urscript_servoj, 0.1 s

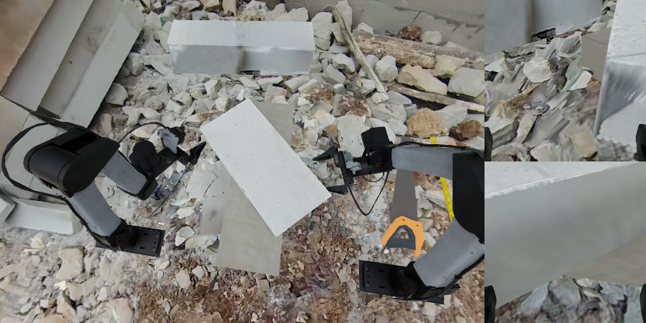R joints 13 120 57 -24 -70 -88, 277 -171 131, -20 92 -35, 98 22 1, 98. L joints -15 115 16 81 14 5, 355 265 141, 83 -47 -29, -49 -87 0, 98. Camera 52 -3 831, 32 11 -94, 14 -99 -7
servoj([0.2336, 2.0966, 0.9967, -0.4264, -1.2159, -1.5293]) # right
rq_move(1) # right
servoj([-0.2571, 2.0040, 0.2783, 1.4150, 0.2478, 0.0850]) # left
rq_move(2) # left

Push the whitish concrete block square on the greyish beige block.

servoj([0.2312, 2.0798, 0.9819, -0.4074, -1.2117, -1.5119]) # right
rq_move(0) # right
servoj([-0.2587, 2.0076, 0.2775, 1.4146, 0.2471, 0.0836]) # left
rq_move(0) # left
